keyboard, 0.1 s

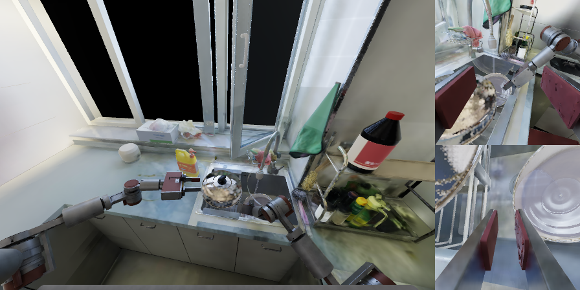R 152 804 466, -12 83 55, 97 22 -12, 16. L -113 557 458, 98 17 14, 16 -17 -97, 62. Base. Camera 1034, -2 58 82, 100 3 0

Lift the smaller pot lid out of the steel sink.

R> a1 f6 w2 k1 j1
